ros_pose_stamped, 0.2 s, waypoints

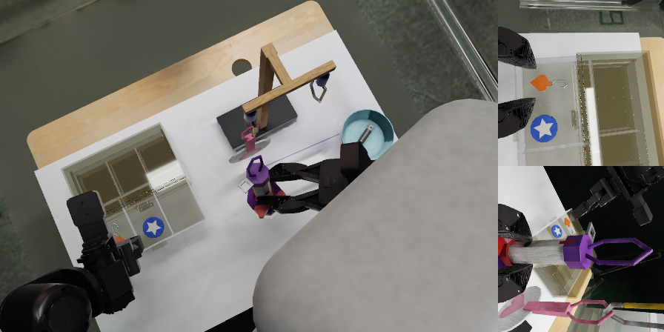R 239 -7 206, 41 79 -46, 83 -53 -16, 30. L 271 298 121, 27 11 -96, -9 -99 -13, 39. Camera 157 65 1023, 16 -8 -98, -44 -90 0
right_pose: {position: {x: 0.2391, y: -0.0069, z: 0.2064}, orientation: {x: -0.769, y: -0.374, z: -0.416, w: 0.309}}
right_gripper: {position: 0.0299}
left_pose: {position: {x: 0.2713, y: 0.2977, z: 0.1214}, orientation: {x: -0.988, y: 0.051, z: -0.135, w: 0.061}}
left_gripper: {position: 0.0393}

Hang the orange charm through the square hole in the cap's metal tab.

right_pose: {position: {x: 0.2390, y: -0.0069, z: 0.2063}, orientation: {x: -0.768, y: -0.373, z: -0.418, w: 0.311}}
right_gripper: {position: 0.0000}
left_pose: {position: {x: 0.2770, y: 0.3011, z: 0.0969}, orientation: {x: -0.987, y: 0.063, z: -0.135, w: 0.064}}
left_gripper: {position: 0.0382}
